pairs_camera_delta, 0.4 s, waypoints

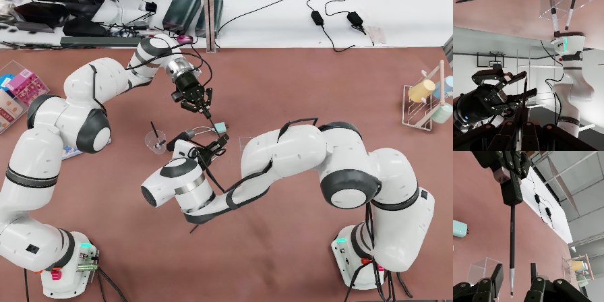R -15 -38 1082, 54 -49 68, 59 -35 -73, 39. L -66 -127 1087, 52 82 -24, 85 -47 24, 5. Camera 1220, 1 -43 -90

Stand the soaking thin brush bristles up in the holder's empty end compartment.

R: position x=+0 y=+0 z=+0 grip=-39 | L: grip=-5
